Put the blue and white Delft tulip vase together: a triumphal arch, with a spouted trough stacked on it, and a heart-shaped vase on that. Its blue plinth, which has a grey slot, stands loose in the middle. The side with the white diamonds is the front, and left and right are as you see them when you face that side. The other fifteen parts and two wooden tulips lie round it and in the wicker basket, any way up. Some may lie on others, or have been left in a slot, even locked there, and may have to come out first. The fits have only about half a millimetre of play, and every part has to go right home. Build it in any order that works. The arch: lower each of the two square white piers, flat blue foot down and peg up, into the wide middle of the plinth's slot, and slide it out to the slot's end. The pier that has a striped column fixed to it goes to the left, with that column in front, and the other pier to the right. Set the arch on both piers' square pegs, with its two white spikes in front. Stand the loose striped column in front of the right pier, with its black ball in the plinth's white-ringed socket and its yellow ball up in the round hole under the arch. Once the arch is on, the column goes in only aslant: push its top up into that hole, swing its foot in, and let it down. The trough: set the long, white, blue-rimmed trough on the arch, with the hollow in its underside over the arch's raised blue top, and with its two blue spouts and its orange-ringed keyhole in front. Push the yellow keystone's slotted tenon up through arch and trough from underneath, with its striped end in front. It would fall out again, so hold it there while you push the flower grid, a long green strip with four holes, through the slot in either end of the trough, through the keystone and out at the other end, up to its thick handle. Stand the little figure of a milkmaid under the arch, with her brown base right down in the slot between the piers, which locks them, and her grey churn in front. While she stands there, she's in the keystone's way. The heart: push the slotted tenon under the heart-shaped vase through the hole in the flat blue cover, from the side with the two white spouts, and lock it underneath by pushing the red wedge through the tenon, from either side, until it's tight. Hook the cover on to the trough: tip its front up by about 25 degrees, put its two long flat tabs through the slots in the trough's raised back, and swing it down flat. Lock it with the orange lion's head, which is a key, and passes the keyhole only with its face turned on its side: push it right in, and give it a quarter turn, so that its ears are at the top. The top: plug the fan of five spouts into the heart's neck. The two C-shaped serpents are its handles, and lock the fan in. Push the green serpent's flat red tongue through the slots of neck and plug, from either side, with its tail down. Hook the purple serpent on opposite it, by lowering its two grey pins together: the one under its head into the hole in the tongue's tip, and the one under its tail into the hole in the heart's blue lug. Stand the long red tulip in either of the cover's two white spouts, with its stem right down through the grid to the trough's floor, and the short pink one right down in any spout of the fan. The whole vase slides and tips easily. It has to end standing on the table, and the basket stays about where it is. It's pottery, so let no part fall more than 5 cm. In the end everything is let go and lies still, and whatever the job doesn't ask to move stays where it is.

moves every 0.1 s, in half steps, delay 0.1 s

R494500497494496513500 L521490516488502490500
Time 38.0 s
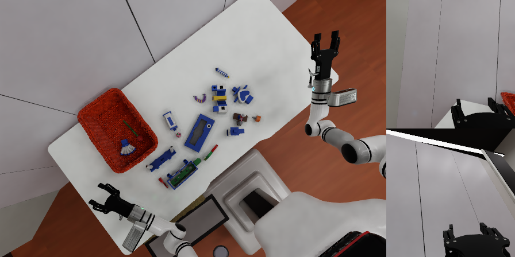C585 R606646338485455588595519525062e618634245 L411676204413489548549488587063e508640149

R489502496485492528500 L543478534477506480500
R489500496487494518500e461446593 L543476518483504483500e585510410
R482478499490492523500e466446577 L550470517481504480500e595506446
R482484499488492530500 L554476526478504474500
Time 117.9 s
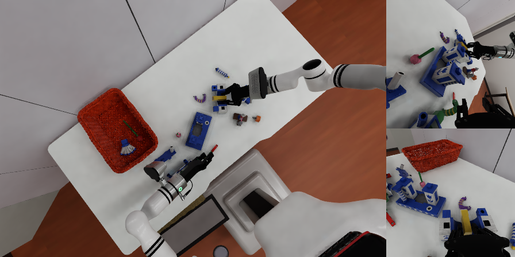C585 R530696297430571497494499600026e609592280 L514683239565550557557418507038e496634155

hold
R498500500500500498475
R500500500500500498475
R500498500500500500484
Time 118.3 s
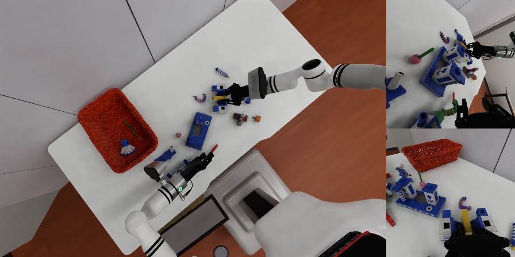C585 R530696297430571497494499600017e609592280 L514683239565550557557418507038e496634155

R500498500500500500484
R502500500500500500484
R502492502
R500484502
R499480504
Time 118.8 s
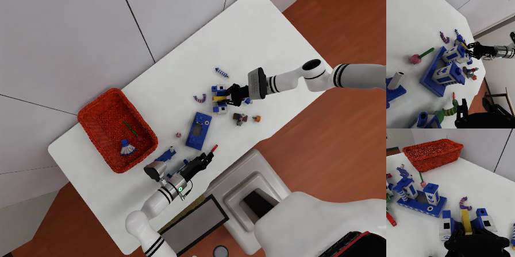C585 R530695296430572496494499600017e609591280 L514683239565550557557418507038e496634155

R499478504
R501478506
R499478506
R499470506
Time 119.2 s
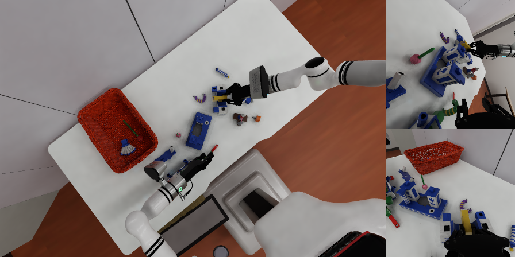C585 R530692296430572496494499600017e610587281 L514683239565550557557418507038e496634155

R499462504
R499450508
R499442506
R499462508
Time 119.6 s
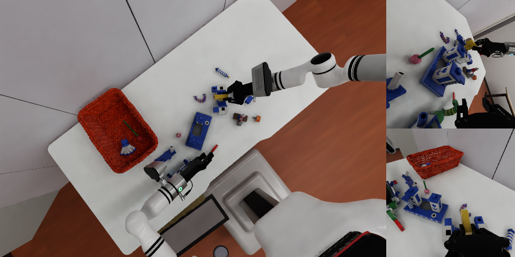C585 R529684296430572496493500600017e611581282 L514683239565550557557418507038e496634155

R501488508
R503500505
R501498504
R501498504
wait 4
R496484497492508511490 L500500500500500500489
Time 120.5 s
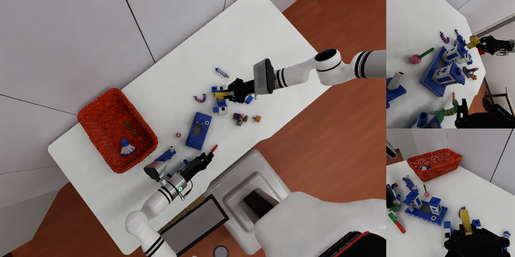C585 R529681296430572496494499600017e613577282 L514683239565550557557418507038e496634155

R490470490482516521490 L500500500500500500489
R494468489478520522490 L500500500500500500493
R496468489478520522490
R494468489476518522490
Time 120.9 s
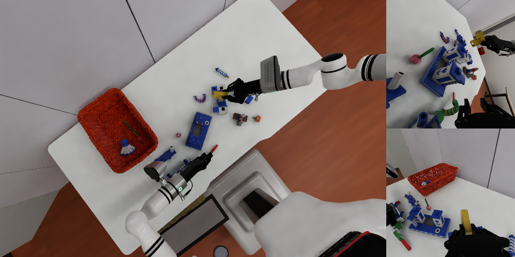C585 R527674294420560496504511599017e619580283 L514683239565550557557418507029e496634155

R496470489476518522490
R492466488475516524490
R492468486473516524490
R490468486473514524490 L499478518511490494500
